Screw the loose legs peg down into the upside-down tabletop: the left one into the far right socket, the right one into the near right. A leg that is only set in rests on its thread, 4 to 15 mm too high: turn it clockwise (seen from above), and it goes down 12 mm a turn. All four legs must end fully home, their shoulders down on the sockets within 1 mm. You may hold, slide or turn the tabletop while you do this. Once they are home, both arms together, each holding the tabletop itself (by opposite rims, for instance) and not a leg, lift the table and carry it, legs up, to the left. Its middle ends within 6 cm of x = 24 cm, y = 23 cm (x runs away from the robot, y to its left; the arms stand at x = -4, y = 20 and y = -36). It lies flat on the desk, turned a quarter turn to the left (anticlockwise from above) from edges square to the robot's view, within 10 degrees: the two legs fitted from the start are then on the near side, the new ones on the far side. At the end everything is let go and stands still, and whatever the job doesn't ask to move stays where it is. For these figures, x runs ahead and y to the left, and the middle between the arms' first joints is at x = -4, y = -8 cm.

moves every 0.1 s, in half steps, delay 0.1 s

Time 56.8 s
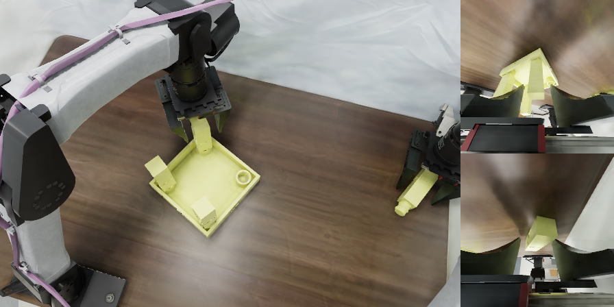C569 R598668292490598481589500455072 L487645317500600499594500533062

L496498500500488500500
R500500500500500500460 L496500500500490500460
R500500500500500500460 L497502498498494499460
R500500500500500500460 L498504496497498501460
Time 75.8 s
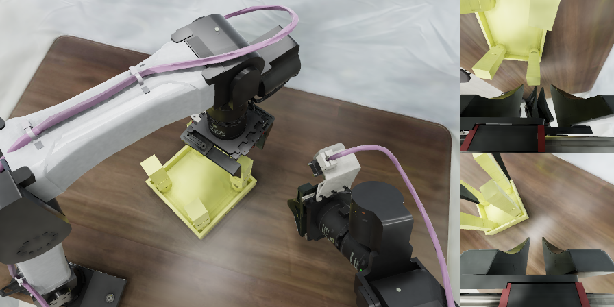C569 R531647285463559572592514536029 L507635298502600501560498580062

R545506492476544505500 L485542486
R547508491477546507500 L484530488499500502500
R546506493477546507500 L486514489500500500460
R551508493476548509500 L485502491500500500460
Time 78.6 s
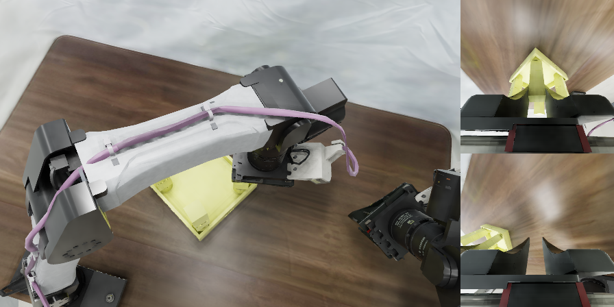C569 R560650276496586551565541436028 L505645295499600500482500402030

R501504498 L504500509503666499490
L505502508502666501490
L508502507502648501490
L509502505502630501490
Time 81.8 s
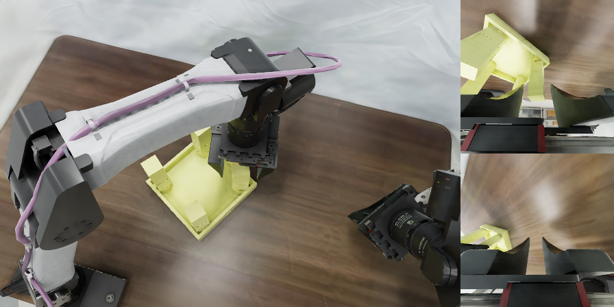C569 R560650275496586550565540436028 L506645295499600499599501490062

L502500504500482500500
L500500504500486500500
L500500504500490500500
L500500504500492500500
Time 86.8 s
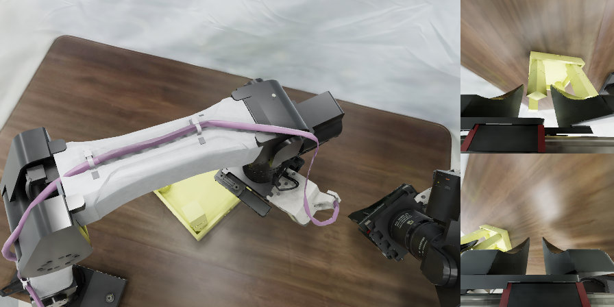C569 R560650275496586550565540436028 L506644295501600501446501416062

L502510501496326502500
L504510500495326501500
L507510500497326501500
L510510499497326501500
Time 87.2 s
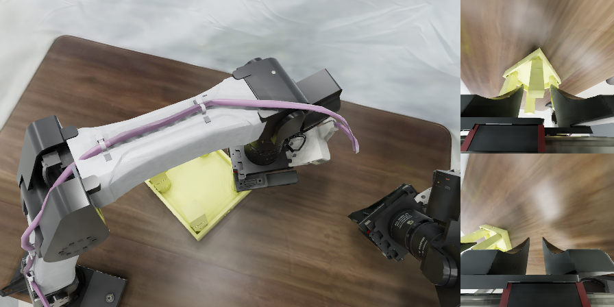C569 R560650275496586550565540436028 L505644296501600501526500403062

L512510500495326501500
L512508500495326501500
L509508501495346501500
L508506498497366501500
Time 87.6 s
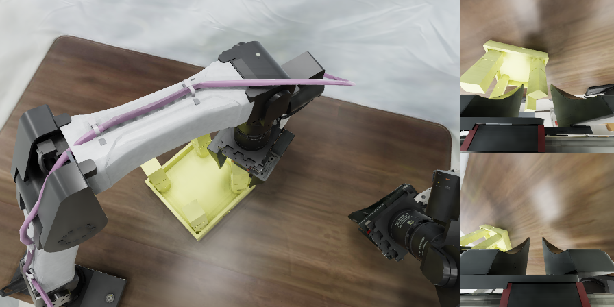C569 R560650275496586550565540436028 L504645295499600499588500453062

L512496500501408498500
L511492502501444498500
L507494504501468498500
L504498505501482498500
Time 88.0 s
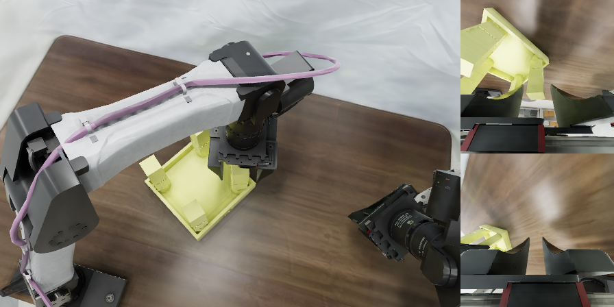C569 R560650275496586550565540436028 L505645295499600499600501494062

L501498505501488498500
L500498504501490498500
L500498504500492500500
L500498504
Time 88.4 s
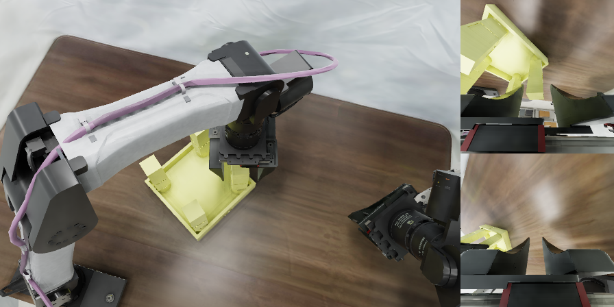C569 R560650275496586550565540436028 L506645295500600499600500499062

hold
hold
hold
hold
L502500501501502498460
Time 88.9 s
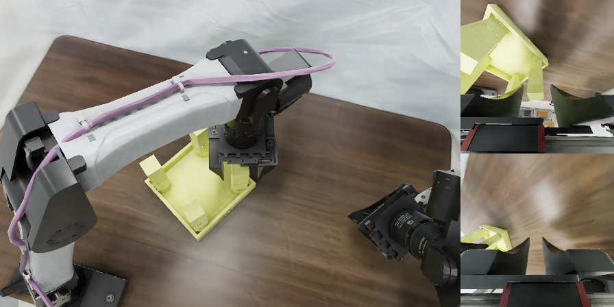C569 R560650275496586550565540436028 L506645295500600499600500501062

L503500502501502498460
L500500500500502500460
L500500500500502500472
L502500501500502500472
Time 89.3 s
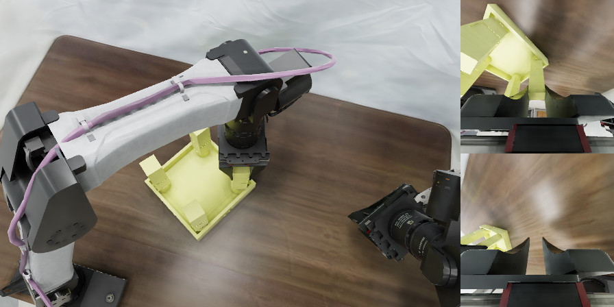C569 R560650275496586550565540436028 L506645295500600499600500501030

L502500501500502500472
L500504500500500500490
L498506499
L497506498500542500490
L498506496502586501490
L498506496502620501490
L500510500502640501490
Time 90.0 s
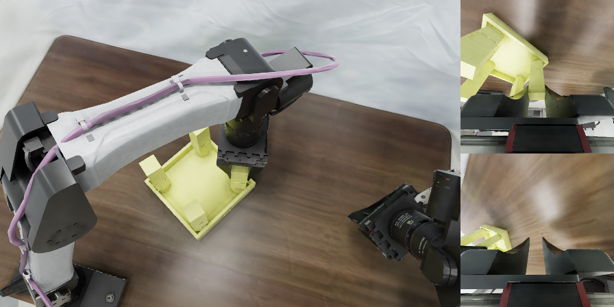C569 R560650275496586550565540436028 L505644296501600500598499481030

L502514497502650504490
L502512497502654504490
L501510498502656504490
L502510501502656504490
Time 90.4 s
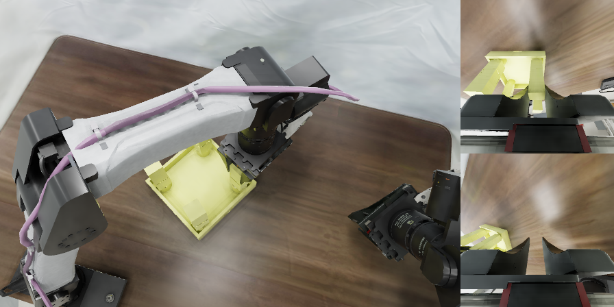C569 R560650275496586550565540436028 L505645295502600500562499422030

L502510504502656504490
L502510501504656505490
L498510499503656507490
L497504498502656504490
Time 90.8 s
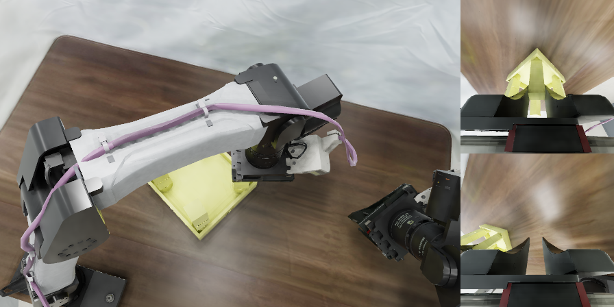C569 R560650275496586550565540436028 L505645296501600500492500400030

L498504496502640504490
L500504496502622504490
L500504496502594504490
L500504496501572503490
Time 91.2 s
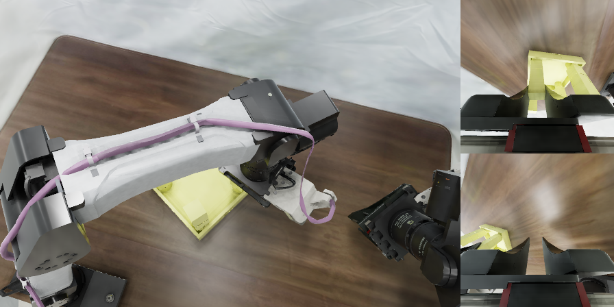C569 R560650275496586550565540436028 L505645296501600500434501425030

L500504493501548503490
L500504493501530503490
L500504493502518501534
L500504493502512501534
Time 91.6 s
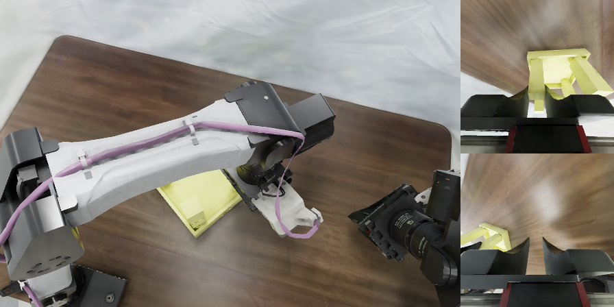C569 R560650275496586550565540436028 L505645297500600500419500441032

L498504492502510501528
L496504491501508503500
L498502492
L499500495
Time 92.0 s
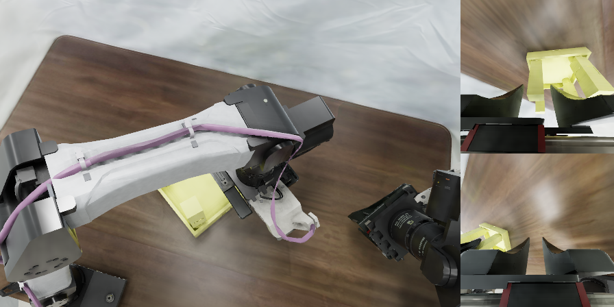C569 R560650275496586550565540436028 L505646296500600500417500445062

hold
L498500499500472500500
L498498499500444500500
L500498500498422499500
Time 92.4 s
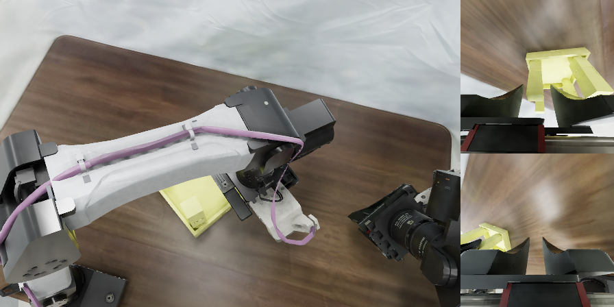C569 R560650275496586550565540436028 L505646296500600500419500442062

L505498503498410499500
L510474506497418501500
L514454508496430502500
L518450513498444499500
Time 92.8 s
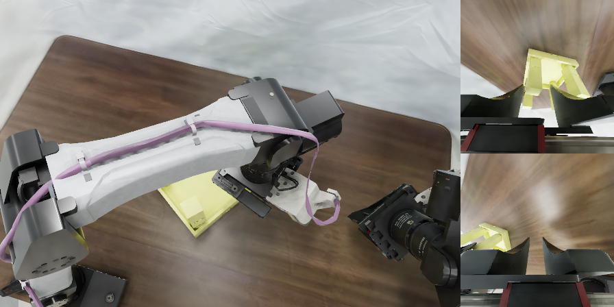C569 R560650275496586550565540436028 L505641294500600500444500417062

R474500501 L506456522496446495500
R448502502 L486466527489446498500
R432502501500504500500 L463486534483444497500
R432502501500508500500 L452502534477446491500
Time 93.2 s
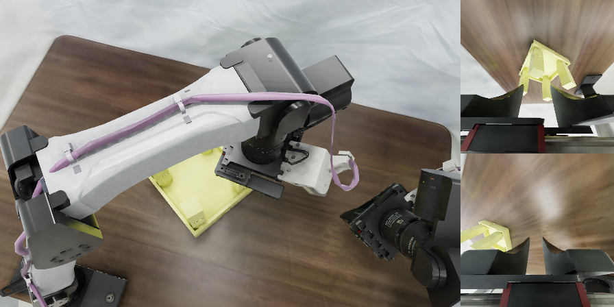C569 R554650275494587550566541437028 L503631297501600500466500406062

R435500503503512499500 L439508529474448489466
R437502504503514499500 L434502521471450485466
R437504504501514498500 L438492519475452480481
R437504504501516498500 L439492517476452478500
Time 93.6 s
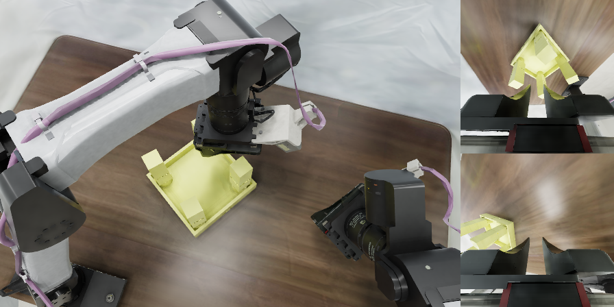C569 R541651275493586550566541438028 L491631303505599490491491401029

R438506507499516497500 L440496518476452478500
R437500511501516498500 L440498518474454477500
R435492519505516499500 L444500520477454477500
R432482525509514501500 L447500519478454475500
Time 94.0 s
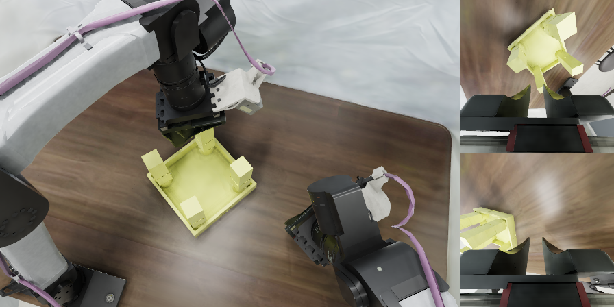C569 R530654273496588547566538435028 L478631308517597483514481403029

R429480525509514501500 L459514518480454474500
R429482525509514501500 L469528517481454473500
R427484524509514501500 L484550511482452475500
R431486522509512501500 L491560507481454477500
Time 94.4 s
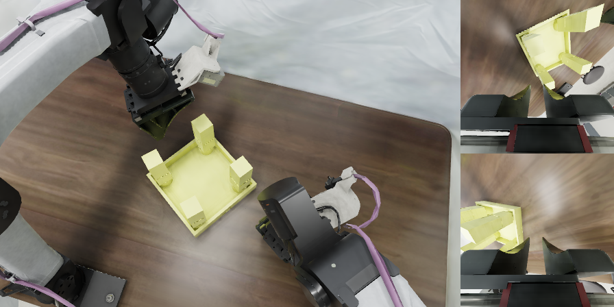C569 R518654274497588548564538433028 L470635313531594484533473410029

R453484521507510500500 L501542498482464483500
R458484519507510500500 L502534497484468484500
R461484519507508500500 L505530503489470484500
R459486515505506499500 L501530503489470484500
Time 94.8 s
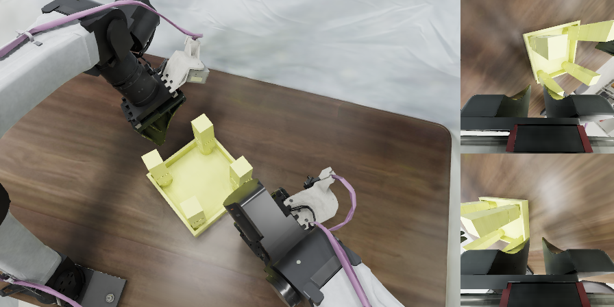C569 R510654275498587549562539432028 L468644314540591486546467417029

R466488514505506499500 L499526502488472486500
R473488514505504499500 L502514501488478488500
R477488512505504499500 L504510500490482489500
R477488512505504499500 L505510503493484489500
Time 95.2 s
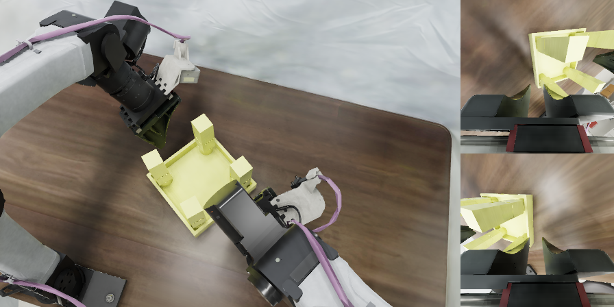C569 R505654276499587549560540431028 L467649314545589489553463423029

R477488512 L502512501493484489500
R478488510 L501512503493482489500
R478488510 L501510503493484489500
R479488511 L502508504492484490500
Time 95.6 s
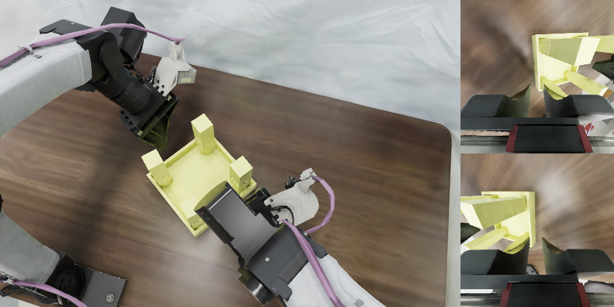C569 R503654276500587549559540430028 L467652315548587491556462426029

R484488511 L503502502492488490500
R489490510 L503498502493490491500
R492490509 L504498500493492491500
R492490509 L503498502494494494500
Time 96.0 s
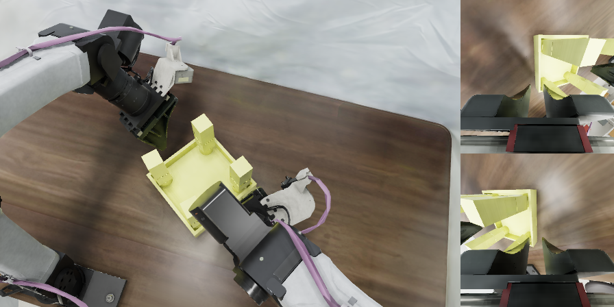C569 R501654276500587550559540430028 L467653315549587491558460429029

R493492508 L503498502494494494500
R497494505 L503496502495494492500
L503498502496494495500
L503500502498496496500
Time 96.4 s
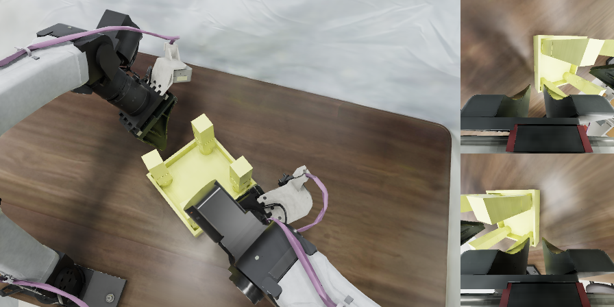C569 R501653277501586551559541431028 L467653315551586491558458430029

hold
hold
hold
hold
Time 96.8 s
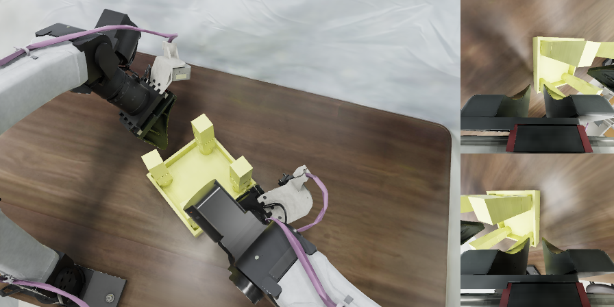C569 R501653278501586551559541431028 L467652315552585491559457431029

R503518507 L509520496
R505536515 L519536492500502500500
R507536511 L515532486
R516546505496500495500 L519536483493504503500
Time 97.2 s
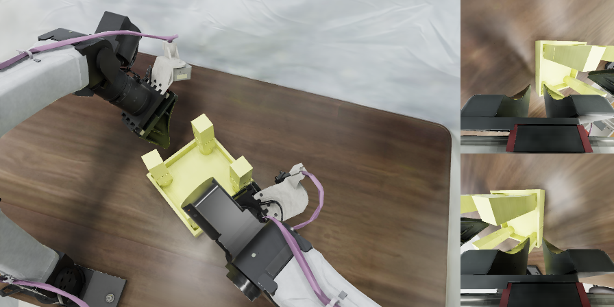C569 R498653280499585553558544432028 L468654316553585494559458431029

R522548506496500495500 L522538487493504503500
R522548506494500494500 L521540485493504503500
R521546503492500493500 L518536485493502503500
R517540503494498494500 L517530487493502503500
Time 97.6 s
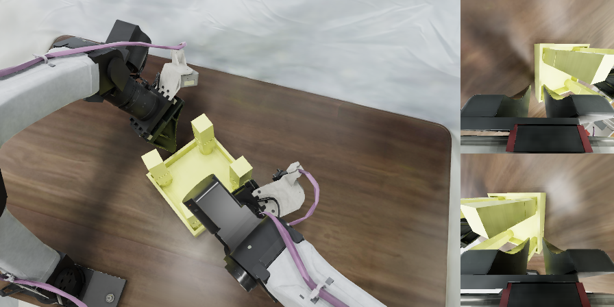C569 R498658282500584554558544431028 L471659316553584494558458430029

R517536503495498497500 L516528489493502503500
R517534503495498497500 L514530488493504503500
R518532497493498496500 L512526488495504504500
R516534496493498496500 L512524488495504504500
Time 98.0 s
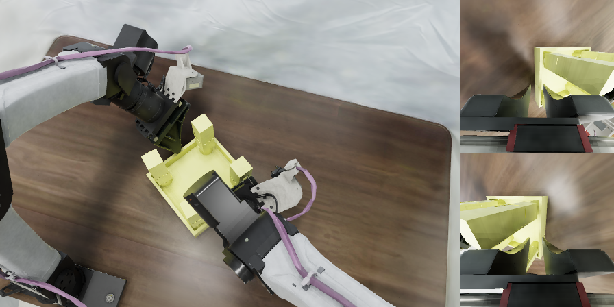C569 R498660284500584554558544431028 L473661316553584493558458431029

R515532498495498497500 L513524489495502504500
R514530499495498497500 L512526488495502504500
R516528496493498496500 L507522488495502504500
R517524494493498496500 L503518488494502506500
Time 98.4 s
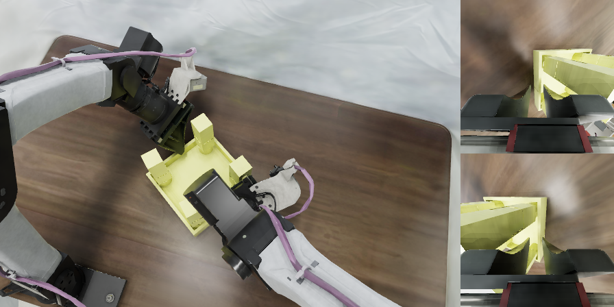C569 R498662285500584554558544431028 L475663316554584493558457431029

R516518493495498497500 L503516490495502504500
R514516492 L503516490495504504500
R514516492 L503514490497504505500
R514516492 L502510492
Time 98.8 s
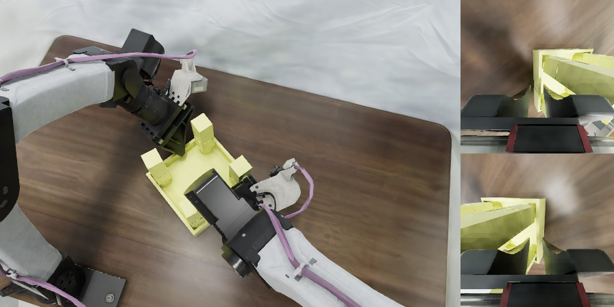C569 R498663285501585553558543431028 L475664316553584492558457431029

R514516492 L500506496
R509512493 L497504498
R505506496 L496504500
L498504499
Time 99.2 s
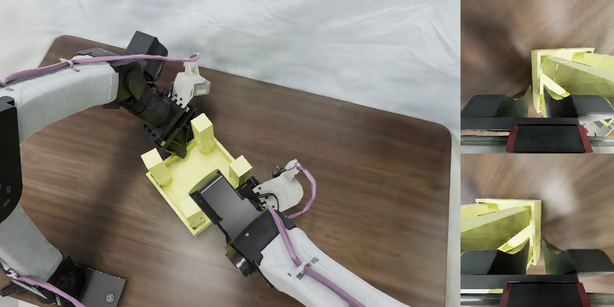C569 R500664285501586552559541430028 L475664315552585491558457431029

hold
hold
hold
hold
